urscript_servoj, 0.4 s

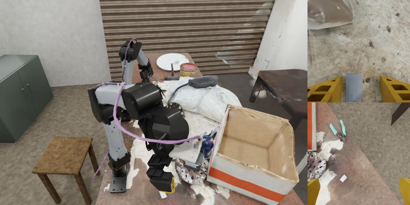R joints -51 84 108 -85 -11 -19, 215 -451 331, 43 -24 -87, -50 -87 0, 93. L joints 62 104 52 -53 25 117, 170 396 14, 27 -41 -87, -79 -61 4, 41. Camera 130 -753 798, 4 81 -59, 100 -5 0
servoj([-0.8933, 1.4724, 1.8782, -1.4899, -0.1843, -0.3295]) # right
rq_move(0) # right
servoj([1.0756, 1.8144, 0.9162, -0.9294, 0.4416, 2.0372]) # left
rq_move(143) # left

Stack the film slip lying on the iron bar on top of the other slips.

servoj([1.0795, 1.8150, 0.9126, -0.8877, 0.4385, 2.0405]) # left
rq_move(140) # left
